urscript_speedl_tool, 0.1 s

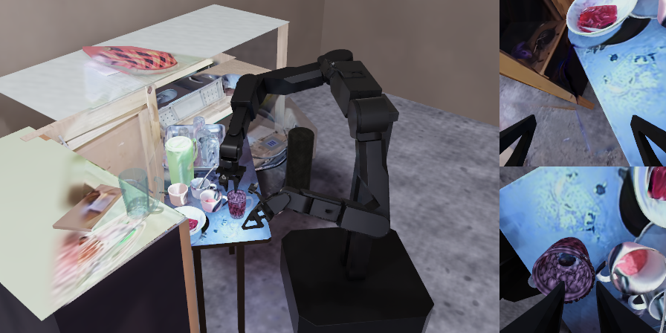R -70 1107 1465, -1 100 -8, -96 1 27, 33. L -4 1133 1305, -77 63 -7, 23 38 89, 99. Camera 1232, 0 56 83, 100 0 0

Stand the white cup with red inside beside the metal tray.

speedl(in_tool([-0.008, 0.132, 0.004, 0.04, 0.28, -0.12]), a=5) # right
rq_move(174) # right
speedl(in_tool([0.000, 0.000, 0.000, 0.00, 0.00, 0.00]), a=5) # left
rq_move(2) # left
